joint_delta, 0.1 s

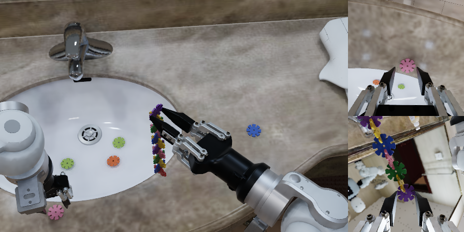R joints -17 25 -47 117 -101 -21 -1, 503 -47 278, 70 71 0, -66 65 37, 31. L joints -13 -45 65 -93 25 -29 71, 463 175 21, 1 -1 -100, -19 98 -1, 44. Camera 82 -33 963, 52 -4 -85, -8 -100 0

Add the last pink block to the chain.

R500500500500500500500487 L501501501502500497499501
